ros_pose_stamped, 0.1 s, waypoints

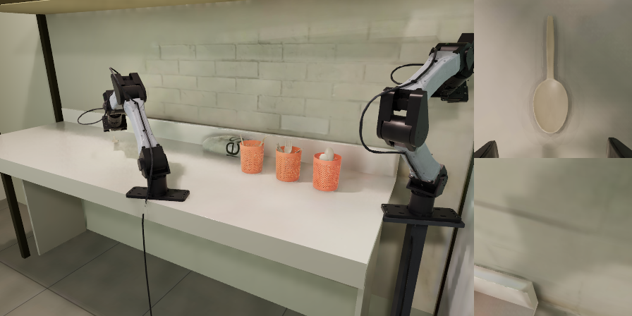R 193 -447 306, 85 -1 -53, -2 -100 -1, 98. L 490 814 86, 68 46 -57, 55 -83 -1, 54. Camera -943 -29 478, 93 16 -33, 17 -99 -1
right_pose: {position: {x: 0.1925, y: -0.4471, z: 0.3057}, orientation: {x: 0.875, y: -0.008, z: 0.483, w: 0.001}}
right_gripper: {position: 0.0979}
left_pose: {position: {x: 0.4902, y: 0.8139, z: 0.0861}, orientation: {x: -0.849, y: -0.253, z: -0.442, w: 0.137}}
left_gripper: {position: 0.0545}

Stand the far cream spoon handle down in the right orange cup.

right_pose: {position: {x: 0.1925, y: -0.4470, z: 0.3057}, orientation: {x: 0.875, y: -0.008, z: 0.483, w: 0.001}}
right_gripper: {position: 0.0982}
left_pose: {position: {x: 0.4946, y: 0.8159, z: 0.0748}, orientation: {x: -0.848, y: -0.250, z: -0.447, w: 0.133}}
left_gripper: {position: 0.0554}
